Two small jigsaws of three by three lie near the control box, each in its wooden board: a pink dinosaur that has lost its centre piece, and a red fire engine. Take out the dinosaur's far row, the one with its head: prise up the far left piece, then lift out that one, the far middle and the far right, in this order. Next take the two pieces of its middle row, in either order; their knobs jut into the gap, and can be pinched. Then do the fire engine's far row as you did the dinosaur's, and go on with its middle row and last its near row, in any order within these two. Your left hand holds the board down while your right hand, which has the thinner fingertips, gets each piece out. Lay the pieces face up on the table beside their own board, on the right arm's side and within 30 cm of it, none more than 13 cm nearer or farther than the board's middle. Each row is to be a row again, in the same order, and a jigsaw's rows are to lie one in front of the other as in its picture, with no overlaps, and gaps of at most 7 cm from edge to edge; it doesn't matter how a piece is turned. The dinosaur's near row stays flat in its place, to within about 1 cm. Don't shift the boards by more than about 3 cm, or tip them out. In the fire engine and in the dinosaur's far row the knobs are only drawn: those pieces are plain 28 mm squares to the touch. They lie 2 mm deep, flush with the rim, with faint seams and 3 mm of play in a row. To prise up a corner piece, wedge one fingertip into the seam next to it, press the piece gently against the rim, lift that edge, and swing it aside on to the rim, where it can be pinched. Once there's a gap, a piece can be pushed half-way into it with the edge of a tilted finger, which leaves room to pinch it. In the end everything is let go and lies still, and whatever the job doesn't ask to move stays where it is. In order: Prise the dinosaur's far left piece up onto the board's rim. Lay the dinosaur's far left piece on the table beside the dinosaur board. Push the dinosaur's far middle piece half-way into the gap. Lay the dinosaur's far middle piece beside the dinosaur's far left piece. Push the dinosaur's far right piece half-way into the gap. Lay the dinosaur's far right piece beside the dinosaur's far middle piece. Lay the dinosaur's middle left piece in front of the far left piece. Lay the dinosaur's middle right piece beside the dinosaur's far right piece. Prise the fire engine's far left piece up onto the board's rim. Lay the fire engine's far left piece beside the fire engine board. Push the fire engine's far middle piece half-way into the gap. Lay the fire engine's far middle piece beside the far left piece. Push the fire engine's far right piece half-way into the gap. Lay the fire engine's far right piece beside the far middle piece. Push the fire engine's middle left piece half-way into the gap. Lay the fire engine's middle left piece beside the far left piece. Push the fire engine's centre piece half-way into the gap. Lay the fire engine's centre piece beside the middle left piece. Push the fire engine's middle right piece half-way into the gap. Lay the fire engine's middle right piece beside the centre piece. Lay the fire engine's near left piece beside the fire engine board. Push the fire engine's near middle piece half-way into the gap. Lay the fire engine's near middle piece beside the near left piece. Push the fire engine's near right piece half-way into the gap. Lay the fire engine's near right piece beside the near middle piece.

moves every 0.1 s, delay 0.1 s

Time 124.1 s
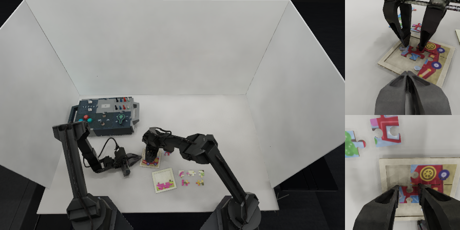C555 R481748356502600497489498401033 L465746354584537539542501409000

R492489499502500502506 L499512495497500503500
R494492500 L500512494496500504500
R496495503 L500512494496500504500
R497495504 L499512495497500503500
R498497504 L499512495497500503500
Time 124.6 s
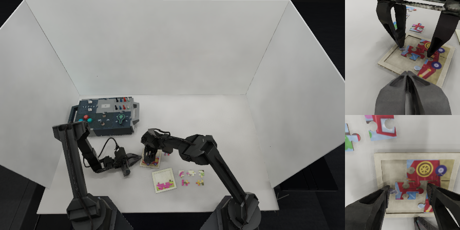C555 R479748355501600498490498401048 L465746354584537539542501409000

R499501503 L500512494496500504500
R500502502 L500512494496500504500
R501502501 L499512495497500503500
L499512495497500503500
L500512494496500504500
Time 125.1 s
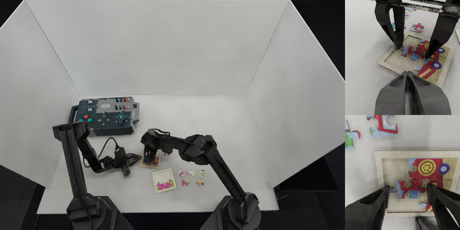C555 R478748356499600499490499401048 L465746354584537539542501409000

L500512494496500504500
L499512495497500503500
L499512495497500503500
L500512494496500504500
L500512494496500504500
L499512495497500503500
L499512495497500503500
R500500500500500499473 L500512494496500504500
R500500500500500499473 L500512494496500504500
R500500501500500500484 L499512495497500503500
R499500501500500501494 L499512495497500503500
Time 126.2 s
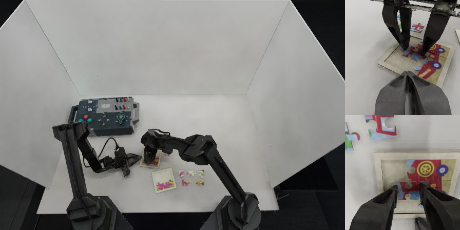C555 R479748355500600499489499401027 L465746354584537539542501409000

R499500501500500501494 L499512494496500504500
R499500501500500500494 L500512494497500503500
R497493503500501500504 L499512495497500503500
R494486504 L499512495497500504500
R501483505501500501500 L500512494496500504500
R508483505501499501500 L499512495497500503500
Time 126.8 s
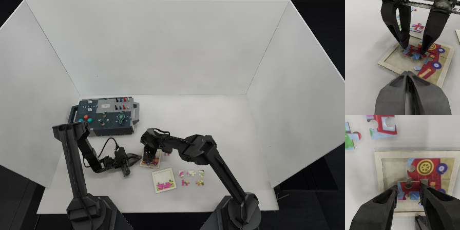C555 R479747355501600498489498401027 L465746354584537539542501409000

R522484507501497502500 L499512495497500503500
R533486509501496502500 L500512494496500504500
R526487509502498502500 L500512494496500504500
R527489508502499502500 L499512495497500503500
R531489506502497502500 L499512495497500503500
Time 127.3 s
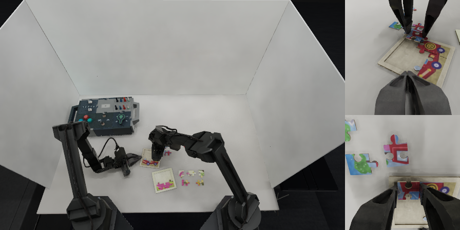C555 R489746358501600498492498400027 L465746354584537539542501409000

R533490505501496501500 L500512494496500504500
R536491508501497501500 L500512494496500504500
R536493507501497501500 L499512495497500503500
R532493506502497502500 L499512495497500503500
R522493505502498502500 L500512494496500504500
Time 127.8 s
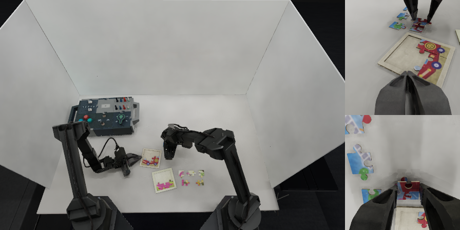C555 R503746359501600498498498400027 L465746354584537539542501409000

R517496504 L500512494496500504500
R514498503501498501500 L499512495497500503500
R514499503 L499512495497500503500
R513498504 L499512494496500504500
R509497503 L500512494496500504500
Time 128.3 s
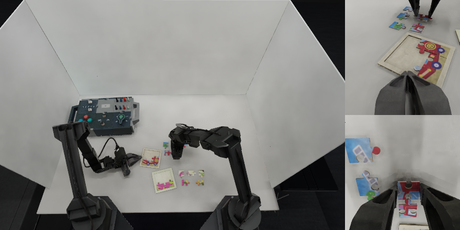C555 R512747361501600498500498400027 L465746354584537539542501409000

R504497503 L499512495497500503500
R501499502 L499512495497500503500
R499500501 L499512494496500504500
R500503500 L500512494496500504500
R501505500 L499512495497500503500
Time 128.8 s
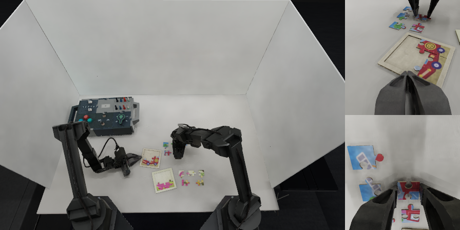C555 R513748362500600499500499400027 L465746354584537539542501409000

R502506499 L499512495497500503500
R502504498 L499512494496500504500
R501503499 L500512494496500504500
R502503498 L499512495497500503500
R502503498 L499512495497500503500
R502503498 L499512494496500504500
R501503499 L500512494496500504500
R502503498 L499512495497500503500
R502503498 L499512495497500503500
R502502498500499499514 L499512494497500503500
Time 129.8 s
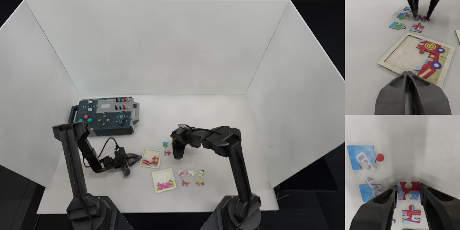C555 R513749362499600500500500400027 L465746354584537539542501409000

R501500499500499500512 L500512494497500503500
R502493497499499500507 L500512494496500504500
R502485497 L500512494496500504500
R491483495500501500500 L499512495497500503500
R479481495501502500500 L499512495497500503500
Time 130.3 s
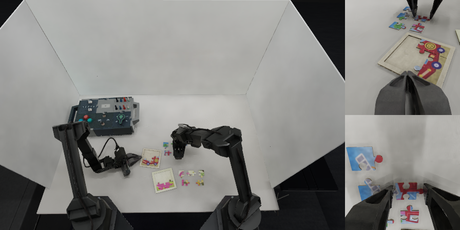C555 R514748361500600499500499400038 L465746354584537539542501409000

R466486491501503500500 L500512494496500504500
R455488491502503501500 L500512494496500504500
R462492493502502501500 L499512495497500503500
R464496491501502501471 L499512495497500503500
R463498492501503501471 L499512494496500504500
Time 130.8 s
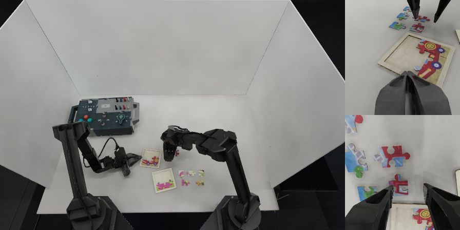C555 R501744356500600499495499400032 L465746354584537539542501409000

R467498493500503501484 L500512494496500504500
R468502491500502500500 L499512495497500503500
R471506492500503500500 L499512495497500503500
R477506495 L499512494496500504500
R481503496 L500512494496500504500
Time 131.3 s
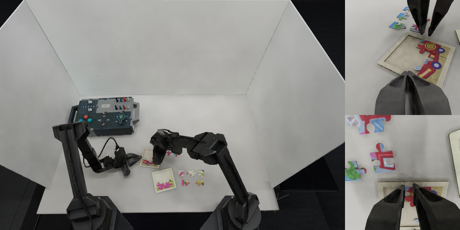C555 R490745353501600499490499401009 L465746354584537539542501409000

R489504499 L499512495497500503500
R493506501 L499512495497500503500
R497504506 L499512494496500504500
R498500510 L500512494496500504500
R501500515 L499512495497500503500
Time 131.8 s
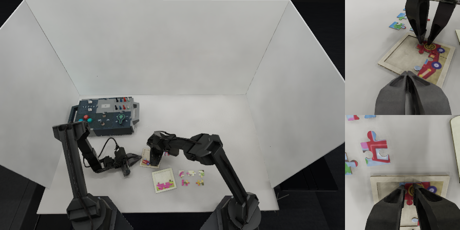C555 R486748352501600499489499401009 L465746354584537539542501409000

R504501518 L499512495497500503500
R505500518 L499512494497500503500
R505500515 L500512494497500503500
R504495510 L500512494496500504500
R502489508 L500512494496500504500
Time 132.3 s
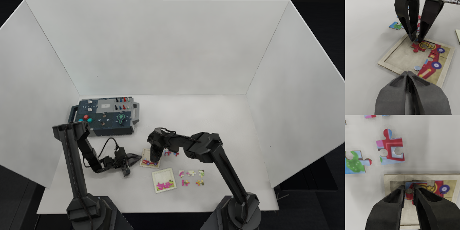C555 R487748357500600499490499401009 L465746354584537539542501409000

R501488506 L499512495497500503500
R498487505 L499512495497500503500
R494489500502500502540 L499512494496500504500
R491490497502500502540 L500512494496500504500
R490490494502500502526 L499512495497500503500
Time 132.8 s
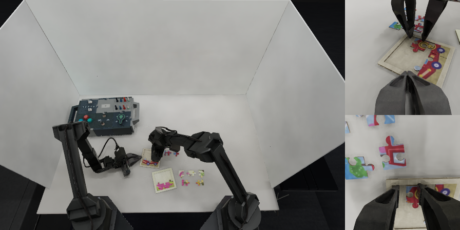C555 R488748357502600497489498401032 L465746354584537539542501409000

R491490494502499502507 L499512495497500503500
R493493496 L499512494496500504500
R495496499 L500512494496500504500
R496496500 L499512495497500503500
R497498500 L499512495497500503500
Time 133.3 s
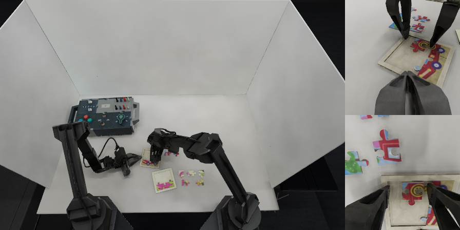C555 R486748356500600499489499401048 L465746354584537539542501409000

R498501499 L499512494496500504500
R498502498 L500512494496500504500
R499502498 L499512495497500503500
R500502497 L499512495497500503500
R500501498 L499512494496500504500
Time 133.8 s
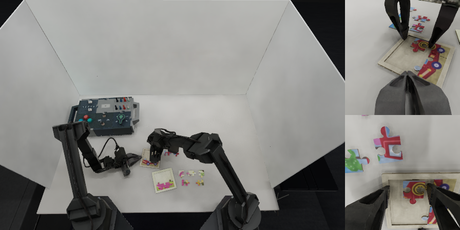C555 R486748356499600500489500401048 L465746354584537539542501409000

R500501498 L500512494496500504500
R500501498 L499512495497500503500
R501501497 L499512495497500503500
R500501498 L499512494496500504500
R500501498 L500512494496500504500
R500501498 L499512495497500503500
R500501498 L499512495497500503500
R500501498500500500472 L499512494497500503500
R500501498500500500472 L500512494497500503500
R501500502500501500484 L500512494496500504500
R502501506500501500494 L500512494496501504500
R502500506500501500494 L499512495497500503500
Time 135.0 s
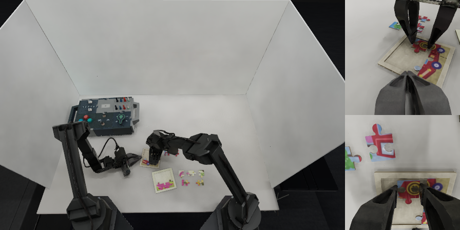C555 R485748354500600499490499400027 L465746354584537539542501409000

R502500505500501500494 L500512494497500503500
R499493507500501500504 L499512494497500503500
R497486509 L499512494497500503500
R504483510 L499512494497500503500
R512483510502500501500 L500512494496500504500
R525484512502498502500 L500512494496501504500
R534485512502497502500 L499512495497500503500
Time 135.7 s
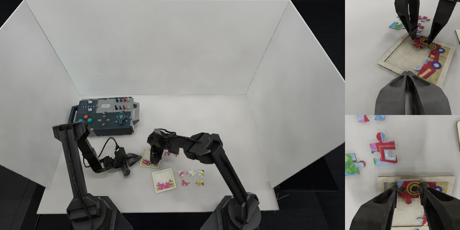C555 R488747354502600498491498400027 L465746354584537539542501409000

R531487511502498502500 L499513494497500503500
R532488511502498502500 L499512494497500503500
R534489509502497502500 L500512494497500503500
R539489511502497502500 L500512494496501504500
R527490510502499502500 L500512494496500504500
